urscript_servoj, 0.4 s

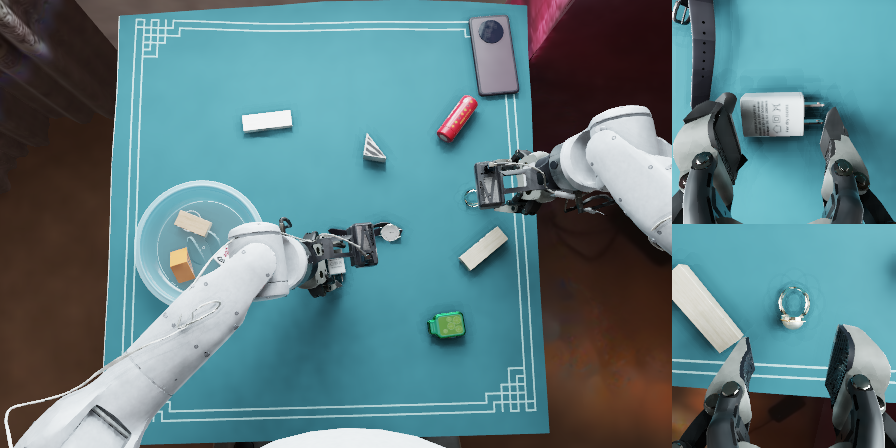R joints -18 -39 -5 -66 -67 -56 2, 426 -274 75, -3 43 -90, 100 6 0, 56. L joints 68 -74 -42 -85 76 -39 -53, 309 11 18, 5 -42 -91, -99 -13 1, 58. Camera 237 11 992, 15 -1 -99, -2 -100 0
servoj([-0.3106, -0.6804, -0.0929, -1.1585, -1.1661, -0.9794, 0.0320]) # right
rq_move(136) # right
servoj([1.1806, -1.2847, -0.7309, -1.4801, 1.3227, -0.6844, -0.9201]) # left
rq_move(131) # left

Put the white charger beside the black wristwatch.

servoj([-0.3141, -0.7322, -0.1223, -1.0655, -1.3229, -0.9893, -0.1383]) # right
servoj([1.1800, -1.2841, -0.7302, -1.4801, 1.3219, -0.6836, -0.9197]) # left
rq_move(100) # left
